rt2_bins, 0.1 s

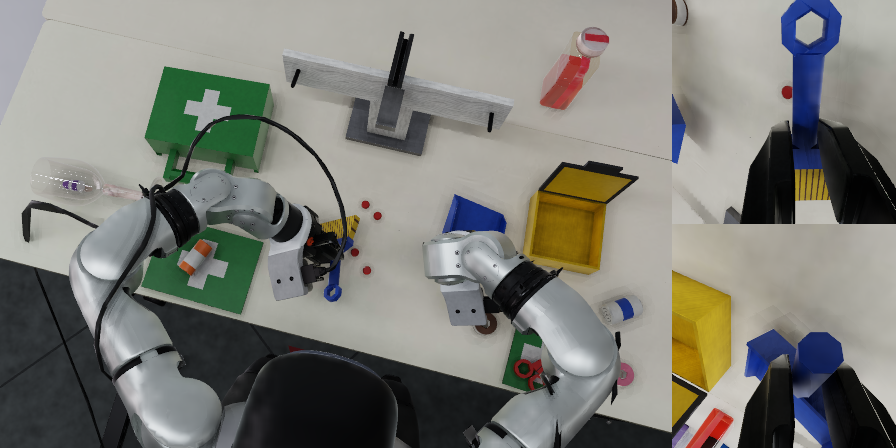R 308 -142 51, 30 -32 -90, -21 89 -39, 14. L 253 49 65, -8 -58 -81, -28 79 -54, 13. Camera 74 -2 940, 25 6 -97, 24 -97 0

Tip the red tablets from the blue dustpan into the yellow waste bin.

0 128 128 129 131 129 121 255 131 128 129 123 135 138 255
